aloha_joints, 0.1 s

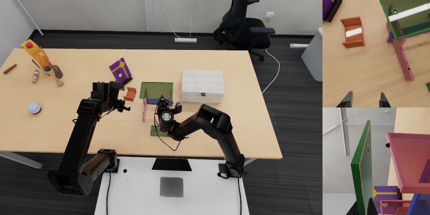R joints 65 123 55 72 57 84, 342 61 121, 99 11 -2, -2 -3 -100, 5. L joints -2 53 54 -49 11 13, 263 260 190, 61 -21 -76, -33 -94 -1, 24. Camera -189 31 905, 51 3 -86, 4 -100 -2
[-0.033, 0.920, 0.942, -0.859, 0.186, 0.228, 0.28, 1.135, 2.143, 0.959, 1.255, 0.993, 1.464, 0.05]

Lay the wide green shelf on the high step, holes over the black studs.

[-0.033, 0.920, 0.942, -0.859, 0.186, 0.228, 0.29, 1.136, 2.176, 0.968, 1.319, 1.018, 1.457, 0.00]
